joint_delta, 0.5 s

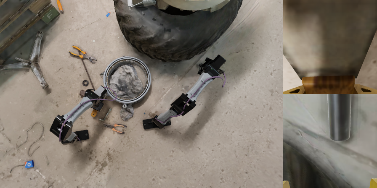R joints -52 120 108 -56 -7 75, 324 -677 143, 34 -22 -91, -75 53 -41, 62. L joints -46 107 70 -67 2 -10, 185 103 47, -19 15 -97, -59 -81 -1, 31. Camera 111 -217 1361, 8 -1 -100, -17 -99 -1

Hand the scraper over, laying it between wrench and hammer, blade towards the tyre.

R453648681388509444498 L487502492450508534469
